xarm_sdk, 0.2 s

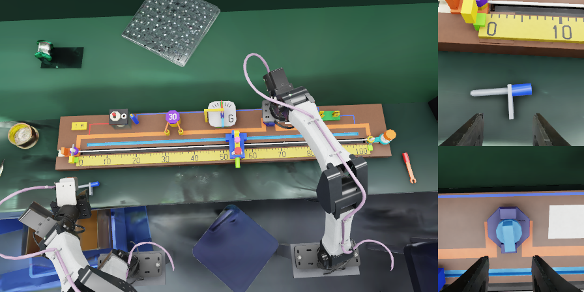R 454 -175 112, 25 -2 -97, -2 -100 1, 32. L 227 457 87, 68 2 -74, 4 -100 0, 34. Camera 81 24 1084, 27 -1 -96, -5 -100 0
right.set_servo_cartesian([454.5, -175.3, 112.3, 179.3, -14.3, -1.0])
right.set_gripper_position(300)
left.set_servo_cartesian([227.1, 457.1, 87.3, 179.7, -42.5, 2.5])
left.set_gripper_position(326)

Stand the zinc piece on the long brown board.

right.set_servo_cartesian([454.3, -175.3, 112.6, 179.3, -14.3, -1.0])
right.set_gripper_position(306)
left.set_servo_cartesian([220.5, 449.5, 78.3, 185.0, -31.9, -7.6])
left.set_gripper_position(325)
